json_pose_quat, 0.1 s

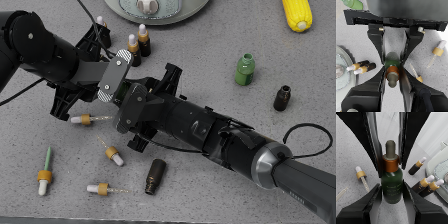R 415 81 70, 59 72 -37, 79 -43 44, 31. L 403 106 116, 31 -38 -87, -78 43 -46, 19. Camera 11 -15 690, 51 4 -86, 3 -100 -2
{"right": {"position": [0.415, 0.081, 0.070], "rotation": [0.107, -0.640, -0.525, -0.551], "gripper": 0.031}, "left": {"position": [0.403, 0.106, 0.116], "rotation": [0.045, -0.474, 0.843, -0.250], "gripper": 0.019}}

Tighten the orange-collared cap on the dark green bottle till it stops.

{"right": {"gripper": 0.021}, "left": {"rotation": [0.046, -0.473, 0.844, -0.249], "gripper": 0.009}}
